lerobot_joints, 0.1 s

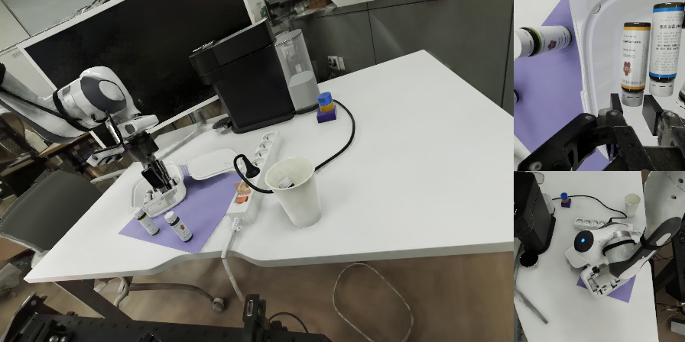R joints 12 33 0 -120 -8 135 77, 482 82 38, -28 -17 -95, 81 49 -32, 28. Camera 38 -423 357, 76 40 -52, 22 -90 -38
{"j1.pos": 12.1, "j2.pos": 33.0, "j3.pos": 0.1, "j4.pos": -120.2, "j5.pos": -7.6, "j6.pos": 135.4, "j7.pos": 76.8, "grip.pos": 32}

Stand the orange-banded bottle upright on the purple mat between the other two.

{"j1.pos": 11.9, "j2.pos": 34.7, "j3.pos": 0.2, "j4.pos": -120.0, "j5.pos": -8.1, "j6.pos": 137.4, "j7.pos": 75.6, "grip.pos": 32}
